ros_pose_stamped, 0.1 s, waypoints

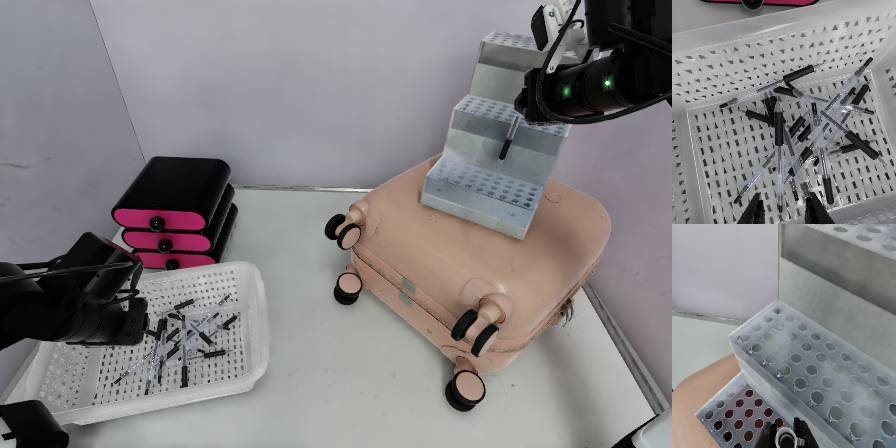R 386 -258 445, 84 16 -53, 19 -98 1, 9. L 192 330 141, 53 -1 -85, 2 -100 2, 22. Camera -176 8 685, 76 1 -65, 3 -100 2
right_pose: {position: {x: 0.3859, y: -0.2583, z: 0.4451}, orientation: {x: -0.869, y: -0.087, z: -0.486, w: 0.040}}
right_gripper: {position: 0.0087}
left_pose: {position: {x: 0.1924, y: 0.3302, z: 0.1407}, orientation: {x: 0.961, y: 0.013, z: 0.277, w: 0.008}}
left_gripper: {position: 0.0222}

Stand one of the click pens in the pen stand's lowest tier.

right_pose: {position: {x: 0.3895, y: -0.2549, z: 0.4469}, orientation: {x: -0.868, y: -0.086, z: -0.487, w: 0.046}}
right_gripper: {position: 0.0000}
left_pose: {position: {x: 0.1941, y: 0.3342, z: 0.1351}, orientation: {x: 0.961, y: 0.011, z: 0.276, w: -0.007}}
left_gripper: {position: 0.0223}
